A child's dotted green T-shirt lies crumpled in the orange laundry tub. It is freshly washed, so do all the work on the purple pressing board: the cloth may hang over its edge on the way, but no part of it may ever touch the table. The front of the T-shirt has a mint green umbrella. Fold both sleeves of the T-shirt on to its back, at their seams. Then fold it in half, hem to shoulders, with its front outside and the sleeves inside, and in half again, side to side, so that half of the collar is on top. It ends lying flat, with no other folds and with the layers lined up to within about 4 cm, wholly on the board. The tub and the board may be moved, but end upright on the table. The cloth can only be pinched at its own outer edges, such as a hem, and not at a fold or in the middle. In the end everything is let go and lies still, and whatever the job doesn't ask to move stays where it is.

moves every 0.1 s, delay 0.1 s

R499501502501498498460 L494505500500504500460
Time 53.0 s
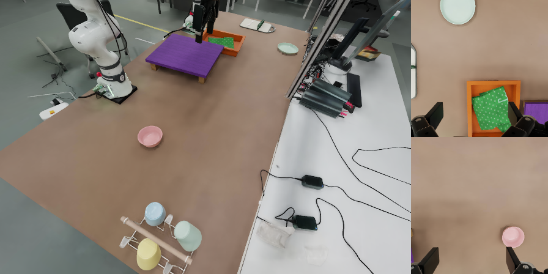C555 R504574405495600496460494409089e402525456 L618568639499600498469498405089e514524694

R499503505503495496460 L489509500500507500460
R497506511506489490460 L474521499500516501460
R494509517509484485465 L461530499500524501463
R487511522512478479475 L443541498500533501472
R481512527514474475486 L431549498500539501482
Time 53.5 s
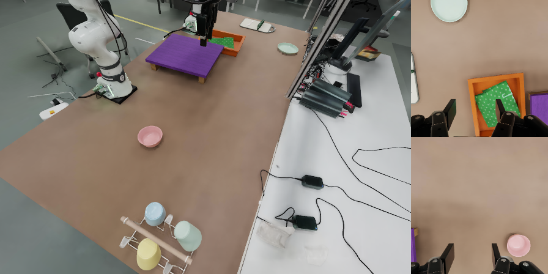C555 R507577407503600501469502405049e399524457 L613574639497600499454498411054e510523695

R478514530516472473500 L423554500500542501491
R477515532516471472500 L420556502500543501500
R478516533516471471500 L419558504499544501500
R480517533515471471500 L420558504499544501500
R482517533515471471500 L421558504498545501500
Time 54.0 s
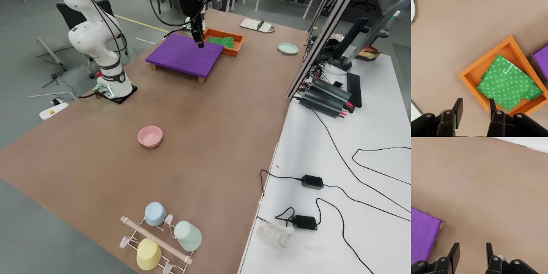C555 R502582417528592528508527404040e383521462 L589594637494600504416497446040e493521701

R484516533515471470500 L422558504498545502500
R487514534515472470500 L423557504498545502500
R487513534515471470500 L424557504499545501500
R487512536516471471500 L425557503498545501500
R487510535516470471500 L425556503498545501500
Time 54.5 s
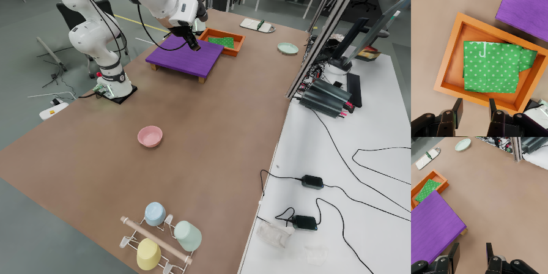C555 R497589428541571558551535421040e377521461 L562616637493599509400493500040e479523709

R489511533516470471500 L426556503498544502500
R491512531516470471500 L427556503499544502500
R493513529516471471500 L428555503499544502500
R494513527517471471500 L430554503499544502500
R496512523515474474500 L436549503498540502500
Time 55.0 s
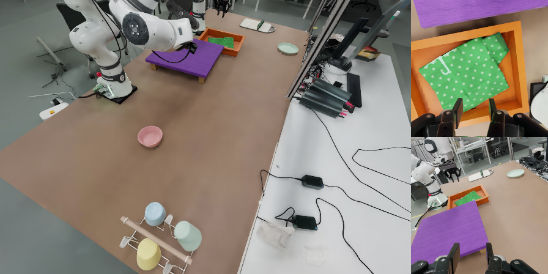C555 R490594440533543584585525454040e384522456 L536637637495599513416489553040e473525719

R497510519514476476500 L442545503498537502500
R500507514511480479500 L452537502498531502500
R501503511509483482500 L460530502499526501500
R502500506507487486500 L470522501499519501500
R502498504505490489500 L477517500499514501500
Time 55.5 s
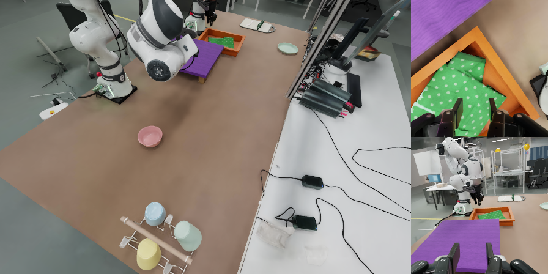C555 R487599448517522596598508481040e399525450 L517652637499599514444488582040e475526723

R503496502503494492500 L485511500499509502500
R504494500502496494500 L491507500499505502500
R504493500502498496500 L494504499500503502500
R504492500502498496500 L494502499
R504493500501498497500 L495502499
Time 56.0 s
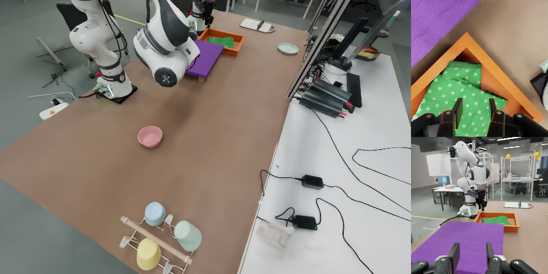C555 R487600449513518597599503487040e404527449 L514655638500599514452488587040e476526724

R504494500501499497500 L495502499
R504496499 L495502499
R502498500 L496501499
L497501499
hold
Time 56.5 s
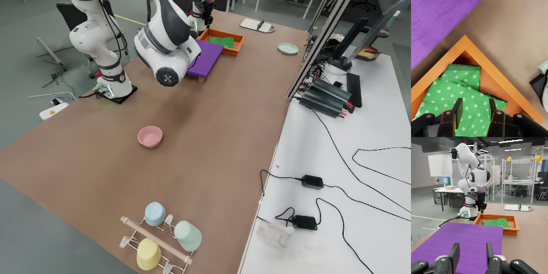C555 R488599449512517598599500488040e405527449 L513655637499599514453487587040e476525723

hold
hold
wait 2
L501514502497500502487
L502530505495501505487
L502544509494501507489
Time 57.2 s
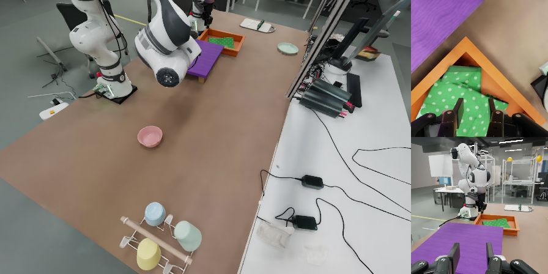C555 R488599449512517598599500488040e405527448 L512657637499599512453489588033e477525722

L502538511496501506500
L501540511496501507500
L500539508495501507500
L501540507495501507500e478500438
L504537508496501505500e479501440
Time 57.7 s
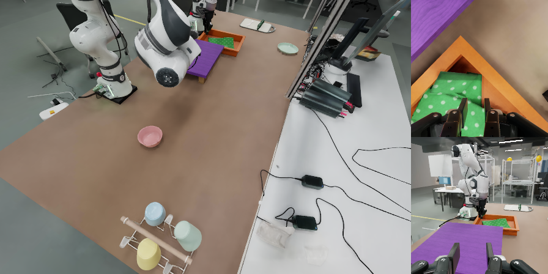C555 R488599449512517598599500488040e405527448 L512670639490599505455491589027e481522713

L505535508497501503500e499500444
L505533506498501502500
L503528504
L500525502
L499519500
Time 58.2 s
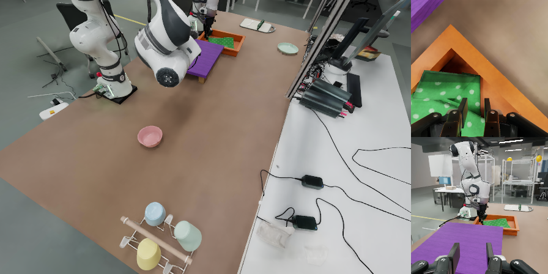C555 R488599449512517598599500488040e405527448 L513682642488599502456493590027e481522696

L499517499
L499515497
L499516497
L499516497
L499517497
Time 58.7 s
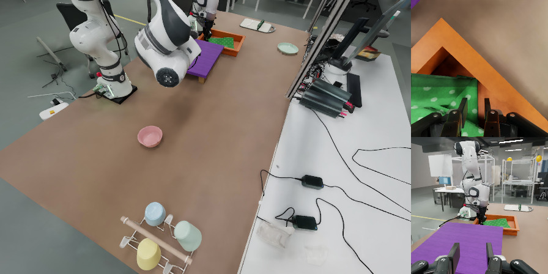C555 R488599449512517598599500488040e405527448 L512688642487599502456493590027e492522688

L500514497
L500512497
L500508497
L501505497e515503493
L501504497
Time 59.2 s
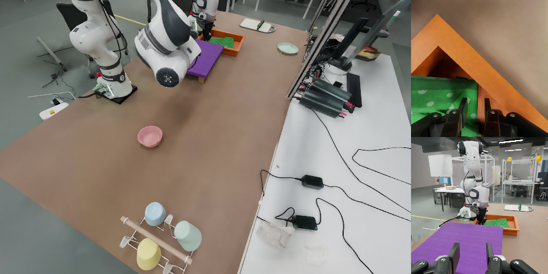C555 R488599449512517598599500488040e405527448 L511690642487599501457493590027e498523684

L501501498
L501499498500499502473
L501499498500499502473
L501499499500499502476
L500499502500499502485
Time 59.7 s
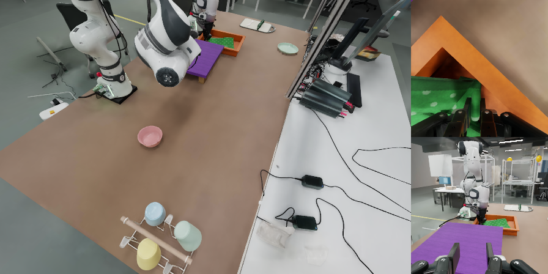C555 R488599449512517598599500488040e405527449 L512690641488599501457494590013e498523684

L501499501500499502489
L501499501500500502489
L500499501501500502489
hold
hold
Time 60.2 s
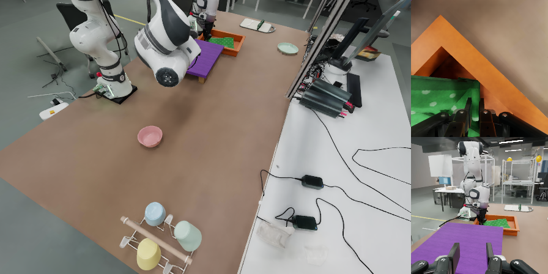C555 R488599449512517598599500488040e405527449 L512690641487599501457493590012e498523683

hold
hold
hold
hold
L501500501
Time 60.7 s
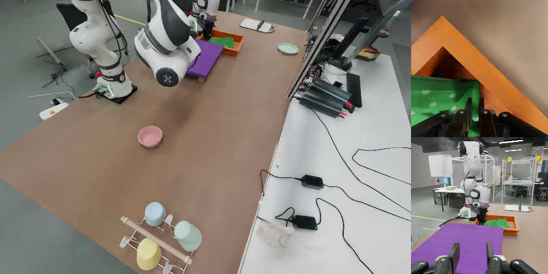C555 R488599449512517598599500488040e405527449 L511690641485599501456492590012e498523684

hold
L500500500
hold
hold
hold
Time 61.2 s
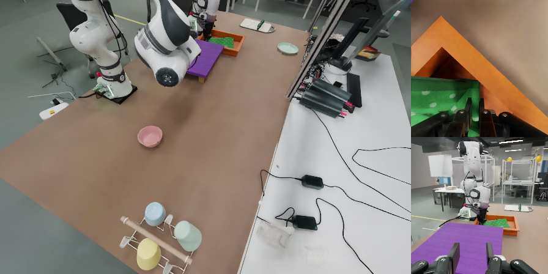C555 R488599449512517598599500488040e405527449 L511690641485599501457492590012e498523684

hold
hold
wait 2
L502492500501500501490
L504484500
L509463499504500503490
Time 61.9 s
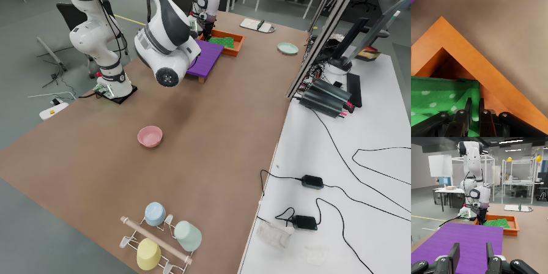C555 R488599449512517598599500488040e405527449 L511690641484599502457491590012e496523685

L513445498505500504490
L521424496504498504490
L528410496501496503490
L532404498496493503490
L534402499491491503490
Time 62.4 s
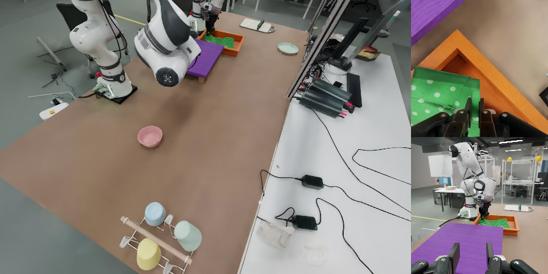C555 R488599449512517598599500488040e405527449 L516670641476597507456482588012e475524701

L533404500486488503490
L533406499483487503490
L531407498482486503490
L529407498482484504490
L527406497484482504490
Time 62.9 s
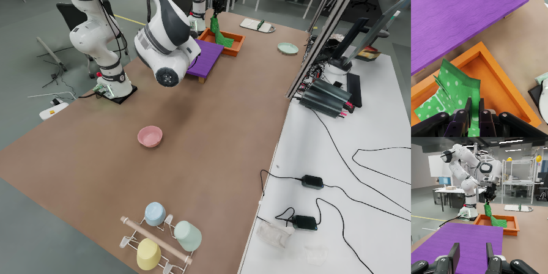C555 R488599449512517598599500488040e405527449 L528636641472595487440493580012e453533716

L526405497486479505490
L524404496488476506490
L522403495489474507490
L519402492490472506490
L516401488490471506490
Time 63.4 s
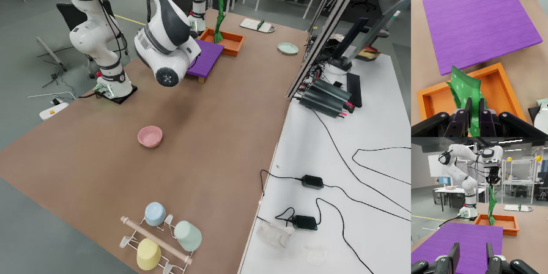C555 R488599449512517598599500487040e405527449 L536602642474590464419501559012e445540718

L512400484490470505490e492506494
L509399482490469504490e492506492
L506399480490468503490
L504398479490468503490
L504401469491468503490
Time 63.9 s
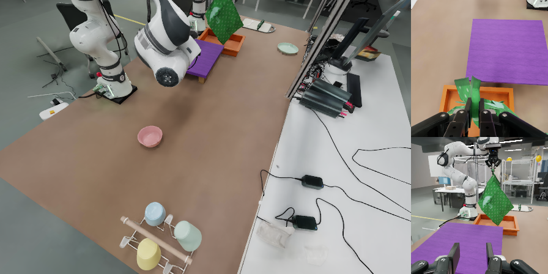C555 R488599449512517598599500487040e405527449 L539568640490585448402502522012e439544716

L505405460492467502490
L506419441494469502490
L508430426495471502490e511486460
L511444413496474501490e517482458
L514454405496476501490
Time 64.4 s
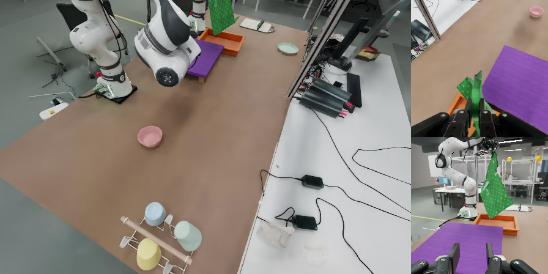C555 R488599449512517598599500487040e405527449 L536540625512582444402502481012e436546707

L516460407496480501490
L517463412495483502490
L517466424495486502490
L516467434494489502490
L514470448494493502490
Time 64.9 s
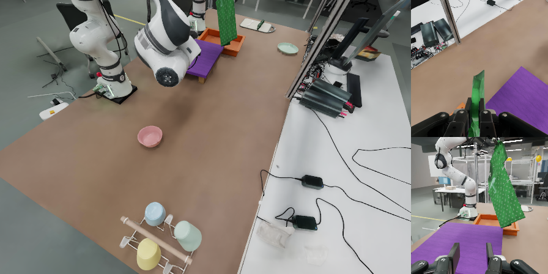C555 R488599449512517598599500487040e405527449 L537532598528582450411503455012e439544693

L513472458494496501490
L512476470494499501490
L512479478494501501490e520484497
L512481483494502501490e518485501
L512483486495502501490
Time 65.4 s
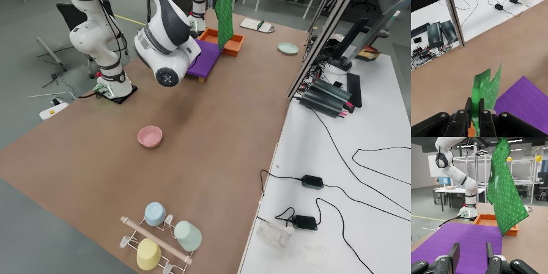C555 R488599449512517598599500487040e405527449 L537529589532582452414503449012e442542687

L511485486495502501490
L510485487495502501490
L508488488496502501490
L506492491497502502490
L503497494498502502490
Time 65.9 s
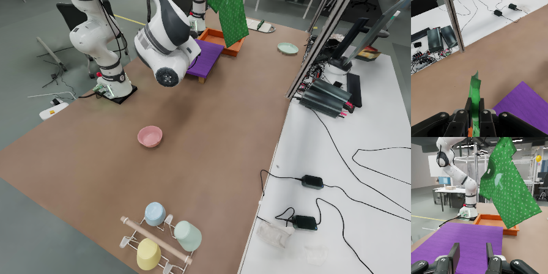C555 R488599449512517598599500487040e405527449 L540525586532580449414502449012e445540687

L500499497
L497501499
L496501500
L496501500
L498501501
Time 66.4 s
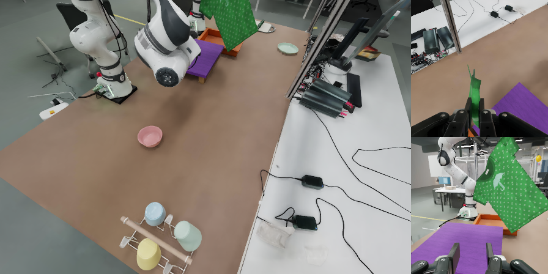C555 R488599449512517598599500487040e405527449 L540525585529580447413499451012e447538688

L500501502
L501501502
L501501503
L501501503
L501501503
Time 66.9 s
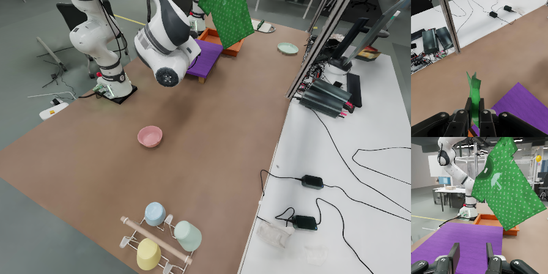C555 R488599449512517598599500487040e405527449 L540524585529580447413499451012e447538688

L502501503
L502501502
L502501502
L502501501
hold
